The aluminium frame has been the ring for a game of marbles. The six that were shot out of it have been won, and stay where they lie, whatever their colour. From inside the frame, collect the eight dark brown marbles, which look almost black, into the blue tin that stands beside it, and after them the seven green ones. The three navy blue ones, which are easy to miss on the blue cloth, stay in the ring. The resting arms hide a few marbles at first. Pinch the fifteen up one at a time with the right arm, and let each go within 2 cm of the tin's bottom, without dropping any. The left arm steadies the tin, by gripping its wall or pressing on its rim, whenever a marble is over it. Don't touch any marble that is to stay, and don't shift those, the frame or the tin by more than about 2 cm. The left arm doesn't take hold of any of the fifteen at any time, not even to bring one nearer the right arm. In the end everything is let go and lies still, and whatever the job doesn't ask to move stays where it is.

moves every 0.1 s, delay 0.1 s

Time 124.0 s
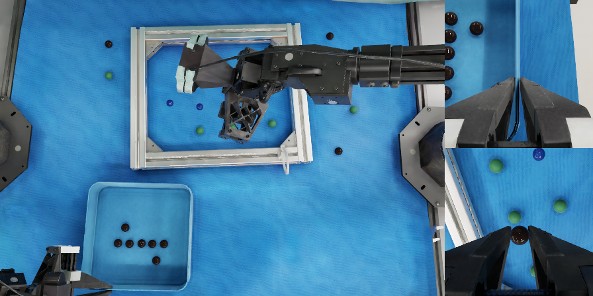C578 R504674301475597506521499598014 L455685224573569498499499400003

R474505466501498502490
R474506466502498502490
R473506466502498502490
R473506466502498502490
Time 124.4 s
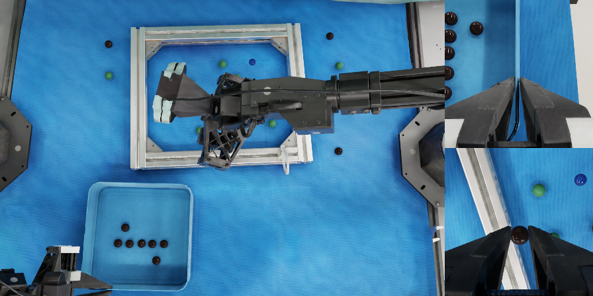C578 R496675292472596507521499598014 L455685224573569498499499400003

R473506466
R474507467501498501490
R474508466501498501490
R474508466502498502490
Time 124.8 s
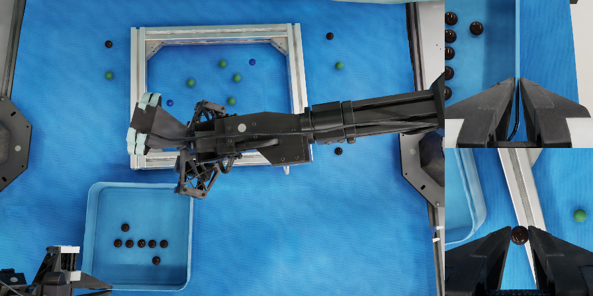C578 R486675281469595507520499598014 L455685224573569498499499400003

R474509467
R474509466502498501490
R475511466
R475511467
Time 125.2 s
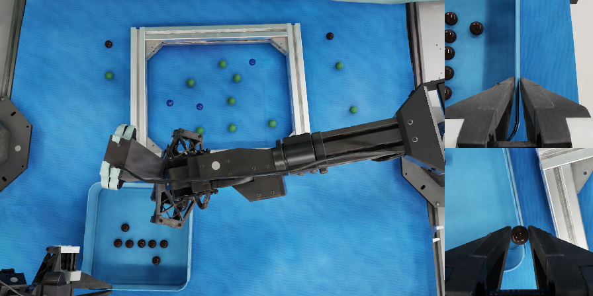C578 R475678269467594508520498598014 L455685224573569498499499400003

R476514467
R476516467
R477520470
R481522473
